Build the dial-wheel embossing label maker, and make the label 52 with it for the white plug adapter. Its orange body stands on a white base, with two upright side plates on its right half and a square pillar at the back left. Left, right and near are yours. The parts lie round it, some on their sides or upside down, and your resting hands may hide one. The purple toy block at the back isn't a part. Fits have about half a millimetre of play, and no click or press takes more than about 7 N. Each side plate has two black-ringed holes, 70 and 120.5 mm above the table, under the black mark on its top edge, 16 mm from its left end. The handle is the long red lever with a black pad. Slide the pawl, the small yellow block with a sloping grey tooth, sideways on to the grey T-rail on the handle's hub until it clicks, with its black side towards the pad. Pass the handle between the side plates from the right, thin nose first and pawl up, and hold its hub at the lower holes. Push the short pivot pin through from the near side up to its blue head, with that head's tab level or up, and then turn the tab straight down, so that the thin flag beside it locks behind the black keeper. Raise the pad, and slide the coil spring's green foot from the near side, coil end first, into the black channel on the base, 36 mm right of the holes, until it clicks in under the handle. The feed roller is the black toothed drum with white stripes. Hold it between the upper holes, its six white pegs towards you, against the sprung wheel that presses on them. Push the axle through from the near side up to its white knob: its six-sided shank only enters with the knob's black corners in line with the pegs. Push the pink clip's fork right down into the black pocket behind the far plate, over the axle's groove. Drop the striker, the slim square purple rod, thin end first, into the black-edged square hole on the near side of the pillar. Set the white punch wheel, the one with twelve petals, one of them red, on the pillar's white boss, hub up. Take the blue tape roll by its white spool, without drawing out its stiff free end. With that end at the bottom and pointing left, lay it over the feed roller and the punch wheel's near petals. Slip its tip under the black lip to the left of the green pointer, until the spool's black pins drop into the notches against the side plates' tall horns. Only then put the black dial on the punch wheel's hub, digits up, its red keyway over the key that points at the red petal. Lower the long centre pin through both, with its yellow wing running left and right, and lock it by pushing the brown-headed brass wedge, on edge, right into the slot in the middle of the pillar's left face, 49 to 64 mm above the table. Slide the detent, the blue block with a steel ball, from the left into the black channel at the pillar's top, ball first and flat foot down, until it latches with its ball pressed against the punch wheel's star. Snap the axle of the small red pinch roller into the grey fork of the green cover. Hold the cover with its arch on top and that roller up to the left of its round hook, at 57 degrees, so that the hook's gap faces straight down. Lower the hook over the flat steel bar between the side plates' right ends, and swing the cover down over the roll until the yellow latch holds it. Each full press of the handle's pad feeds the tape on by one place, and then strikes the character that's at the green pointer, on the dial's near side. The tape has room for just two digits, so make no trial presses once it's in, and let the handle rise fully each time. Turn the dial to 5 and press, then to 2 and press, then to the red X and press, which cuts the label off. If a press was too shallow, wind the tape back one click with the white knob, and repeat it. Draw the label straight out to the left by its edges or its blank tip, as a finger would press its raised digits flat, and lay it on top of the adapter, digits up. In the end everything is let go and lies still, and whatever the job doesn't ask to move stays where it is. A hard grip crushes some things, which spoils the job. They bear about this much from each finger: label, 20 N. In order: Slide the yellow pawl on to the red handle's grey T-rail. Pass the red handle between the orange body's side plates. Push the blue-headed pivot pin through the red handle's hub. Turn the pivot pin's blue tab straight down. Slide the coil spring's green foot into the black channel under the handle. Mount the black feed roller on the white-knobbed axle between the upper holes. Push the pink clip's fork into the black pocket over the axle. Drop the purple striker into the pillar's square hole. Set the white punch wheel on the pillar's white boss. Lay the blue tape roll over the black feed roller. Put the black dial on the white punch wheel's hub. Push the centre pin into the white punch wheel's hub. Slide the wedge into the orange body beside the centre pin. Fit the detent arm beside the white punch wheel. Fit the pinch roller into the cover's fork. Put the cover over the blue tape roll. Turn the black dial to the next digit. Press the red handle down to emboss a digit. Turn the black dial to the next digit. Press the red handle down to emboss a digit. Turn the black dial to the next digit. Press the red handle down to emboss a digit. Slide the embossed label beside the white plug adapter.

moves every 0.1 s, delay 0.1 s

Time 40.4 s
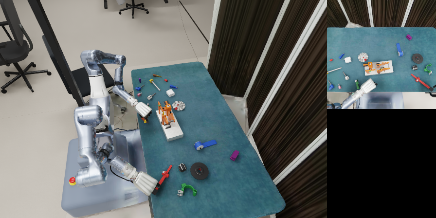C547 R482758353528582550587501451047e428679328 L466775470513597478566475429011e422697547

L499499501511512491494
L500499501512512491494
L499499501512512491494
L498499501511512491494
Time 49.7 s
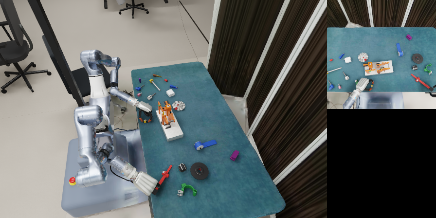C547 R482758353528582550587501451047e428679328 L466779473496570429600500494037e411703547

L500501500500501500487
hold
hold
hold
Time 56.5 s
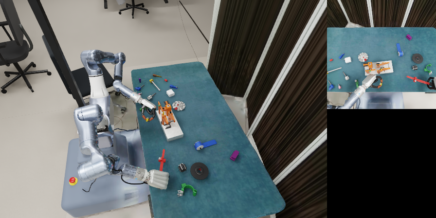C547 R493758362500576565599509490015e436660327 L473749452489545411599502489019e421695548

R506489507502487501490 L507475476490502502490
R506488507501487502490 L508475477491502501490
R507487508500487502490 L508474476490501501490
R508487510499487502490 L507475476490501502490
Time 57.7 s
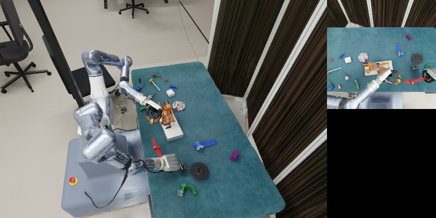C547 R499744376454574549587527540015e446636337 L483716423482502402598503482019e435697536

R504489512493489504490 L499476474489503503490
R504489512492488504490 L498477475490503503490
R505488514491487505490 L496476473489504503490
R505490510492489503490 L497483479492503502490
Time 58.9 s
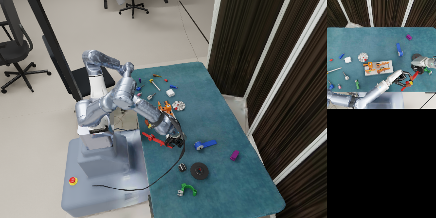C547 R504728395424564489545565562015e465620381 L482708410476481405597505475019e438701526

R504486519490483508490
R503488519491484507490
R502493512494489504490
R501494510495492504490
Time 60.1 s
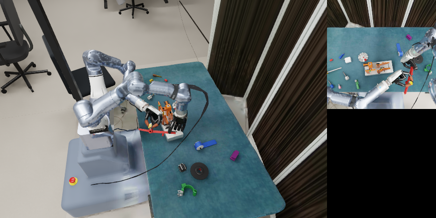C547 R506719407426546451513582556015e471631404 L482708410476482405597504475019e441698526

R499499502499497502490 Le505494499
hold
R498501500
hold
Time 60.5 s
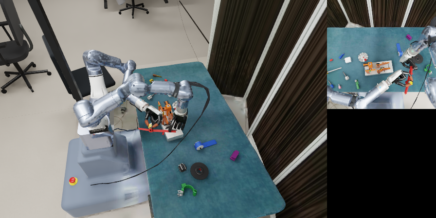C547 R507718408426544448510583555015e472633405 L482708410476482405597504475019e442697526

hold
hold
hold
hold
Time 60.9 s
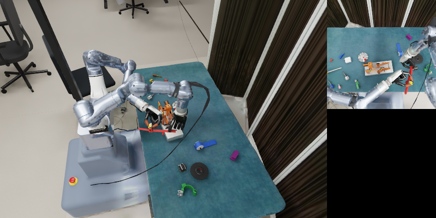C547 R506719408426543448510583555015e472633405 L482708410476482405597504475019e442697526

L501501501
L501502502
L500502502
hold
hold
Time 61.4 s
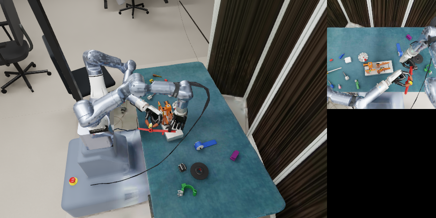C547 R506719408426543448510583555015e472633405 L482708410476482405597504475019e442697526

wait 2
L499500500500499501490
L498500501502497501490
L498501501
L499502501
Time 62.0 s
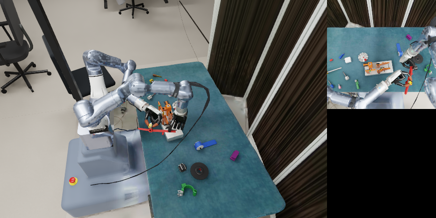C547 R506719408426543448510583555015e472633405 L481709411479483404597505477019e442697526

L500503501
L501502502
L500502501
L500503502e503496499
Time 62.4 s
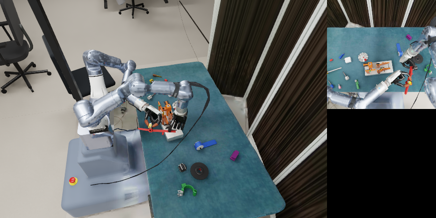C547 R506719408426543448510583555015e472633405 L481709411479483404597505478019e442697526

L500503502e504495499
L501503502
L501502501
hold
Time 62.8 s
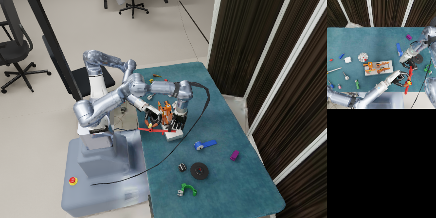C547 R506719408426543448510583555015e472633405 L481711412479483404597505478019e442696526

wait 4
L500501501
L500502502
L500503502
L500503502
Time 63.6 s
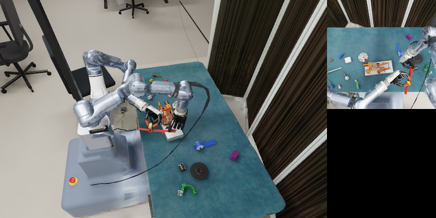C547 R506719408426543448510583555015e472633405 L481711412479483404597505478019e442696526

L501504502
L501504502
L501504502
L500502502
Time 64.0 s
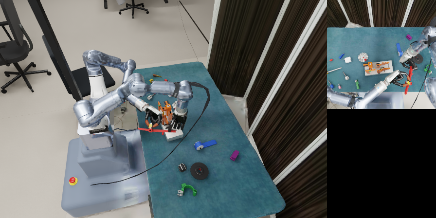C547 R506719408426543448510583555015e472633405 L482712413479483404597505478019e441696527

L500503502
L501504502
L501505503e503496500
L501506503e503496500
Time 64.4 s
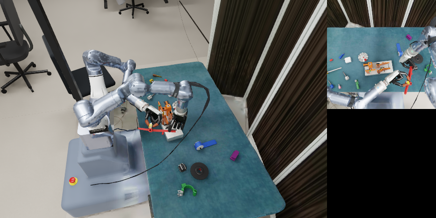C547 R506719408426543448510583555015e472633405 L482712413479482404597505477019e441696527

L500500500500500500490
L500500500
hold
hold
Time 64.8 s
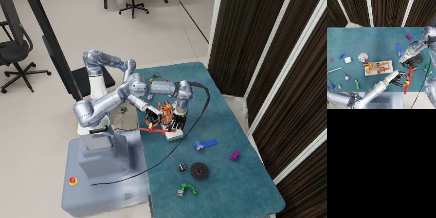C547 R506719408426543448510583555015e472634405 L481713413478482404597505477019e442696527

hold
L500500500
L500499499
L499498499
L497498500
L497499500
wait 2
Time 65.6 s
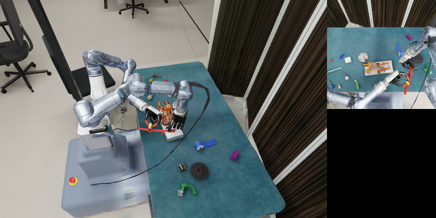C547 R506719408426543448509583555015e472633405 L481712413479482404597505478019e442696527

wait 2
L501500500
L503500500
L502502500
L501503502
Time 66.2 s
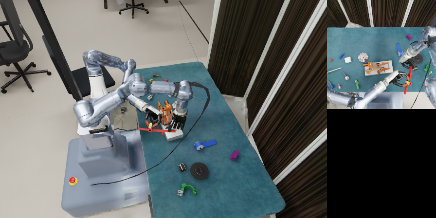C547 R506719408426543448510583555015e472633405 L481713413479482404597505477019e442696527

L501502502
L501502501
L501502501
L501502501
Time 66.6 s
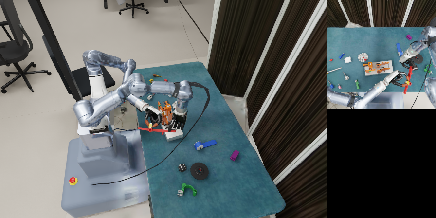C547 R506719408426543448510583555015e472633405 L481713414478482404597505477019e442696527

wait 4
L500500500501500500520
L500499499501500500520
L500499499500500500514
R500500503 L500498498499500499505
R500500503 L500498499
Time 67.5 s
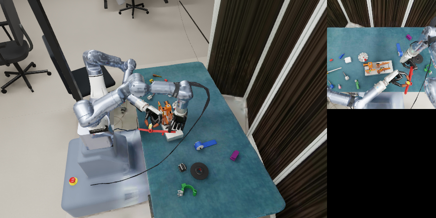C547 R506719407427543447509583555015e472633405 L482713414479483404597505477029e442695527

R500501502 L499498499
R499501502 L499498499
L499498499
L499498499
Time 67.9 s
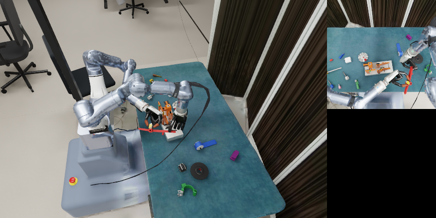C547 R506719408426543448510583555015e472634405 L482713414479483404597505477029e442696527

L499498499
hold
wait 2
L503502513
L506504526
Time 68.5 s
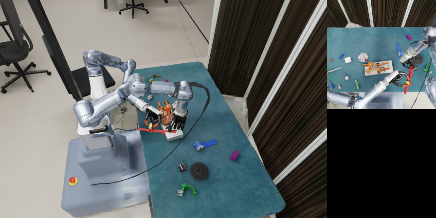C547 R506719408426543448510583555015e472634405 L482712415478481404597505477029e441694530

L503510535506500498500
L496512535511501496500
L495511529510501496500
L494511529510501496506
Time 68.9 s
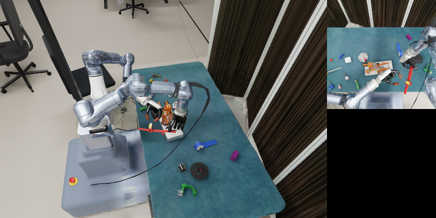C547 R506719408426543448510583555015e472634405 L482716428477493403597503477029e438688539

L491512531512502495506
L493511527511501495500
L493511527512501495505
L491512531513502495505
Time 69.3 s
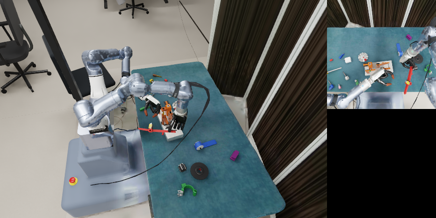C547 R506719408426543448510583555015e472634405 L478721439475510404597500475032e434681547

L493511528511501495500
L492512528511501495505
L491512531513501495505
L493511528512501495500
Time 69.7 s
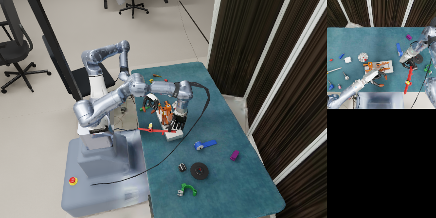C547 R506719408426543448510583555015e472634405 L475725452475529408596497473035e429673553

L492510527511501495505
L491512531513501495505
L492511528511501496500
L492510528511501495505
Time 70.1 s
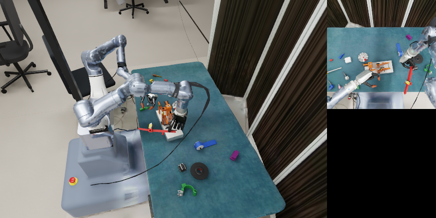C547 R506719408426543448510583555015e472634405 L472729461476544413596495471037e425666557

L491512531513502494500
L493510527511501496500
L492510527511501496505
L491511531512501495505
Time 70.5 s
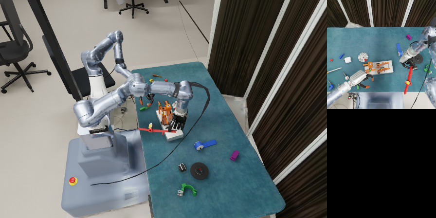C547 R506719408426543448510583555015e472634405 L469733472478559422594493468039e420660560

L492511528511501495500
L492510528511501495505
L491511531513501494500
L493511528511500495500
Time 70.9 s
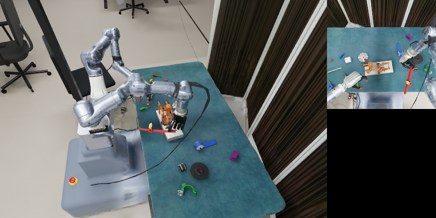C547 R506719408426543448510583555015e472634405 L465738484482573434593491464041e414656562

L492510528510501496500
L491511532513501495500
L492511528512501495500
L492510527510501495506
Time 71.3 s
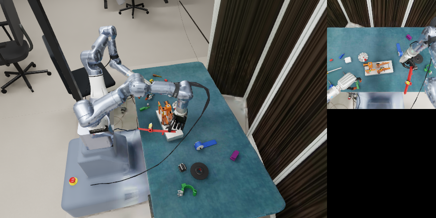C547 R506719408426543448510583555015e472634405 L461743497487585449592491461042e409653563

L491511531512501494506
L492510528511500496500
L492510527511501496505
L491512531513501494505
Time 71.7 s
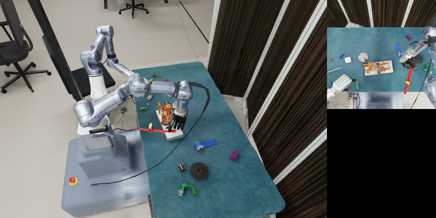C547 R506719408426543448510583555015e472634405 L458746507492592462590490458045e405653564

L491511527511501496500
L491510526510501496505
L491511531512501494505
L490511527510500496500
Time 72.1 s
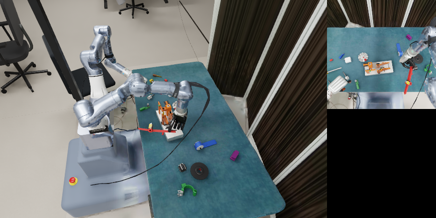C547 R506719408426543448510583555015e472634405 L455752521500598481589491454048e400654564

L491510526510501496505
L491511530513501494505
L491510526511501496500
L490510525510501496505
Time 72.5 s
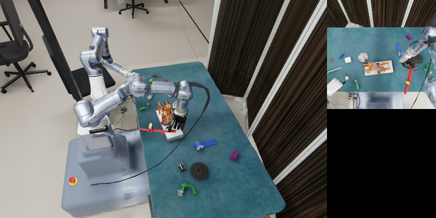C547 R506719408426543448510583555015e472634405 L452755531506600496587493452050e396657565

L491511530512501494505
L490511525510500496500
L491510525510501496505
L490511529512502494505
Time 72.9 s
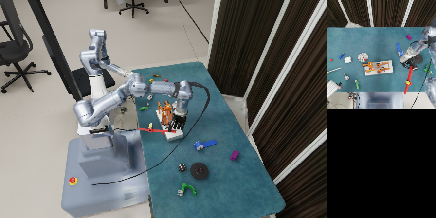C547 R506719408426543448510583555015e472634405 L448760543514598514586495449053e391662565

L491511526510501495500
L492509521508500496500
L493508520509501496500
L493507518508501497500
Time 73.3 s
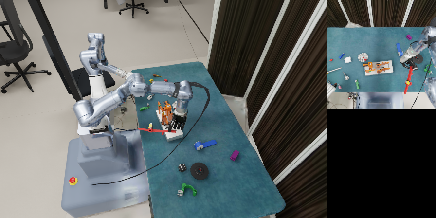C547 R506719408426543448510583555015e472634405 L445764554521594528585497447053e387668564

L495505514506500498500
L497503509503500498500
L498503508503500498505
L498503508503501499505
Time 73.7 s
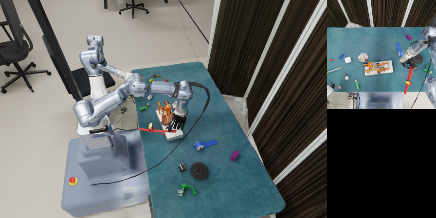C547 R506719408426543448510583555015e472634405 L443766558524591534584498446054e385671564

L497503507503500499500
L498503507503500499500
L497503506502500499500
L498502507503500498500
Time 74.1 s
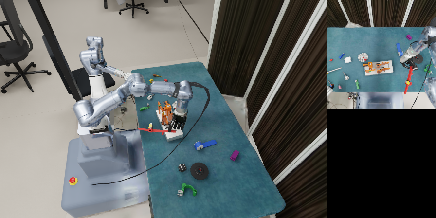C547 R506719408426543448510583555015e472634405 L443767561526589538584499446055e384673563

L498502505
L499501503
hold
hold
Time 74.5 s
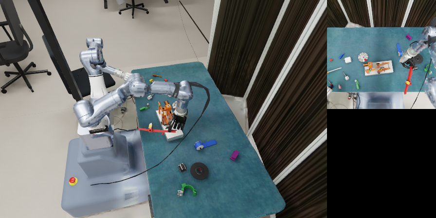C547 R506719408426543448510583555015e472634405 L442768562527588539584499446055e384675563

hold
L500507497
L501514494
L502517493
L502516495
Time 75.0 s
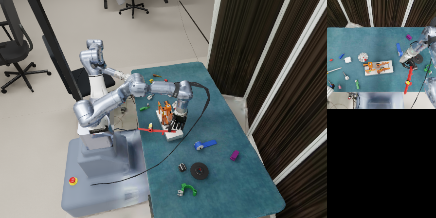C547 R506719408426543448510583555015e472634405 L443771561527588539584498446055e384678562

L501511497
L501509500
L501508502
L501508501
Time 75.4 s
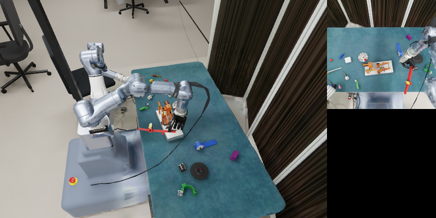C547 R506719408426543448510583555015e472634405 L443776560527588539584498446055e384682561

L500505501
L501504501
L501505502
L501507502
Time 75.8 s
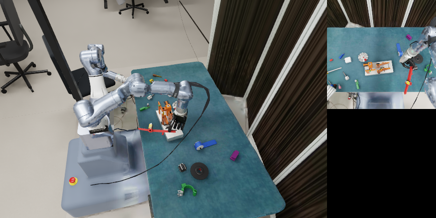C547 R506719408426543448510583555015e472634405 L443778560526588539584499446055e384685560

L501505501
L501502500500501500489
L501500500500501500489
hold
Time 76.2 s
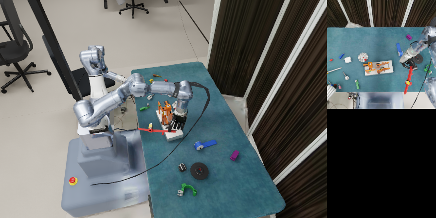C547 R506719408426543448510583555015e472634405 L443779561527588539584498446051e384687559

hold
hold
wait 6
L500500500500500500460
L500500500500500500460
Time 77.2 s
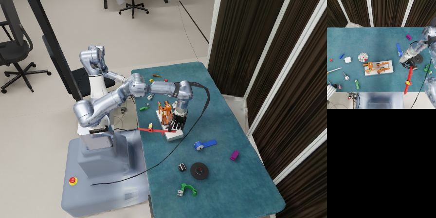C547 R506719408426543448510583555015e472634405 L443780560527588539584499445041e385687559

L500500500500500500464
L500500500500500500464
L500500500500500500464
hold
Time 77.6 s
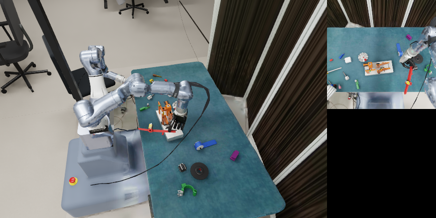C547 R506719408426543448510583555015e472632404 L443780560527588539584499445041e385685560

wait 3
R501503498503503498490 L500487498
R502505496506506496490 L501473495
R503506494508507495490 L504478484500503499490
R503506495510507495490 L507489473500506498490
R502506495509508496490 L507495467499507498490
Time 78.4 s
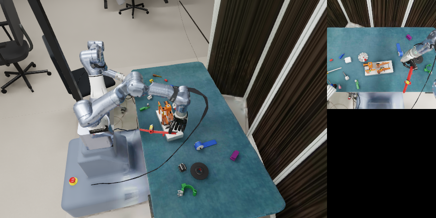C547 R507721407426551457518577561015e471629400 L445772555529588538582497443041e385680562

R503507494509508496490 L507496468499506498490
R503507495510508495490 L507497467499506499490
R502507494510509495490 L508497464499507499490
R501504496506506497490 L505498479499504499490
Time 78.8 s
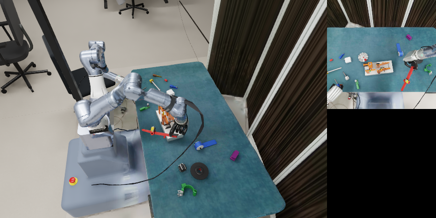C547 R509725404426562475531565569015e469625391 L449770540536587534575494434041e387680562

R502504496505506498490 L505499479499504499490
R504506497508506496490 L507498472500506499490
R503509493509508495490 L508497464499507499490
R501505496506506497490 L505498479499504499490
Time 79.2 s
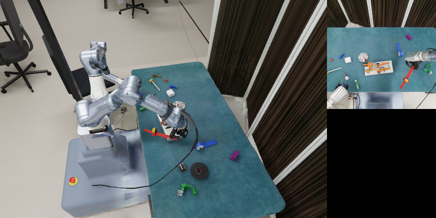C547 R510727403428568487540556573015e469624384 L451768529540586531570493429041e389681562

R502505496505506498490 L505498479499504499490
R505508497507508496490 L507498472499506499490
R505511494508510495490 L509497464498507498490
R503506496505506497490 L506498479500504499490
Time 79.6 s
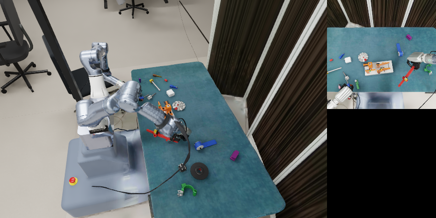C547 R511730402431572498548549573015e468624377 L453768520543586527565491424041e392682562

R503506497505507498490 L506498479499505499490
R507510497507508496490 L508497472500506499490
R506513494507511495490 L509496464499507498490
R503507497504507497490 L505498479499504499490
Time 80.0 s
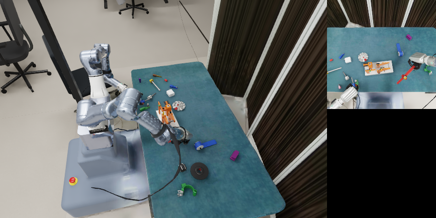C547 R514735400436576512559538571015e467627368 L457766507548585522557489419041e395685561

R504508498504507498490 L505499480500504499490
R509512498506509496490 L507497471499505499490
R507516496506512497490 L509496464498506499490
R502510498504507499490 L506498479499504499490
